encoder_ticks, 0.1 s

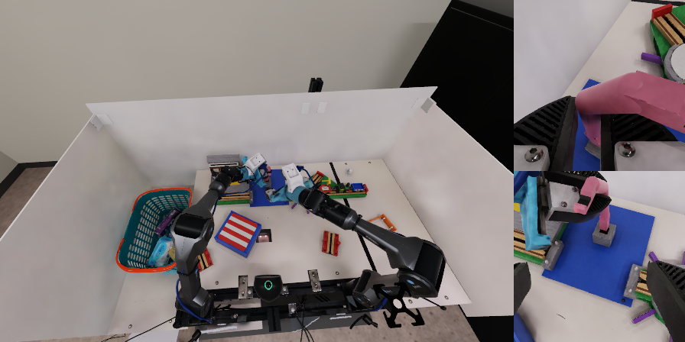R joints 44 84 -70 -30 40 42, 356 -41 222, 70 25 -67, 34 -94 0, 89. L joints -19 116 -88 -69 34 100, 501 1 154, 50 -71 -50, -86 -46 -20, 16. Camera -68 77 866, 62 -3 -79, -7 -100 -1
2548,3005,1247,1708,2502,2523,89,1836,3368,1041,1262,2437,3183,16

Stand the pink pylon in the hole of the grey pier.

2548,3005,1247,1708,2502,2523,90,1836,3371,1056,1242,2430,3208,1
